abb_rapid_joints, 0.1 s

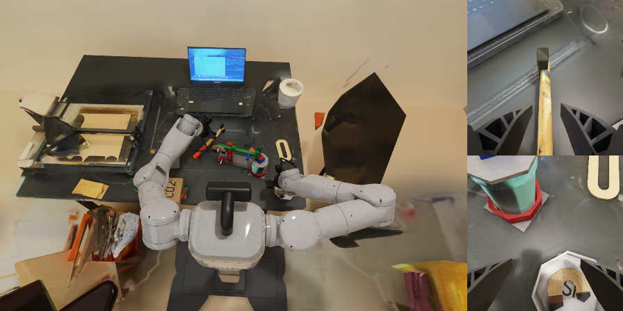R joints 10 -16 -48 -129 105 22 -41, 341 -225 89, 43 9 -90, 32 -95 5, 78. L joints 39 -63 -40 -61 -31 49 -25, 625 129 93, 47 -36 -81, -61 -79 1, 41. Camera -198 -22 1261, 50 2 -86, 5 -100 1
T_ROB_R: MoveAbsJ [10.1,-16.1,-47.8,-129.0,105.4,22.2,-41.2], vmax, fine, tool0;
T_ROB_R: g_MoveTo 77.9;
T_ROB_L: MoveAbsJ [38.9,-63.0,-40.3,-60.7,-31.4,48.9,-24.9], vmax, fine, tool0;
T_ROB_L: g_MoveTo 41.3;

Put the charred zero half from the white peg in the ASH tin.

T_ROB_R: MoveAbsJ [3.4,-25.1,-45.8,-135.2,103.2,3.9,-55.3], vmax, fine, tool0;
T_ROB_R: g_MoveTo 78.4;
T_ROB_L: g_MoveTo 40.8;
